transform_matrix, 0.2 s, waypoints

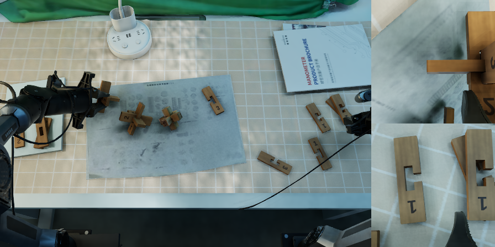R 336 -447 53, 48 15 -87, 31 -95 0, 45. L 371 231 69, 44 -43 -79, 77 -28 58, 24. Camera -21 -4 855, 38 1 -92, 2 -100 0
right matrix: 0.822 0.310 0.477 0.336 0.269 -0.951 0.154 -0.447 0.501 0.002 -0.865 0.053; gripper: 0.045
left matrix: 0.466 0.766 0.443 0.371 0.860 -0.275 -0.430 0.231 -0.207 0.581 -0.787 0.069; gripper: 0.024

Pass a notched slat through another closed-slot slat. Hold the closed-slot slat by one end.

right gripper: 0.044
left matrix: 0.466 0.766 0.443 0.371 0.861 -0.275 -0.429 0.231 -0.207 0.581 -0.787 0.062; gripper: 0.000
